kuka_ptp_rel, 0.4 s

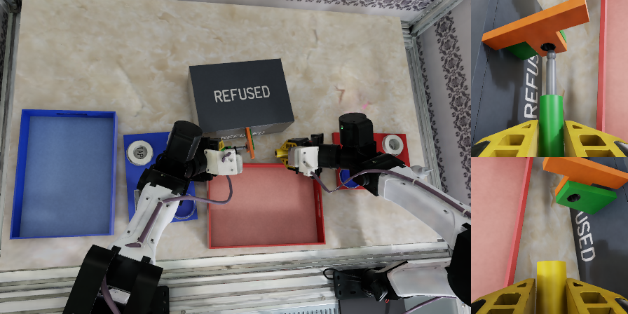R joints 18 99 50 -5 -40 -71, 332 -84 66, 22 74 -64, 92 5 38, 19. L joints -20 96 45 5 29 59, 338 80 65, 37 -67 -64, -91 -11 -40, 16. Camera 153 202 860, 20 -19 -96, -5 -98 19

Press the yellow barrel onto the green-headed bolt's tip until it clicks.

R: PTP_REL {A1 1.05, A2 1.80, A3 0.88, A4 1.37, A5 0.48, A6 -0.79}
R: GRIP(0.0)
L: PTP_REL {A1 -0.06, A2 0.00, A3 -0.03, A4 0.05, A5 -0.04, A6 -0.05}
L: GRIP(0.0)
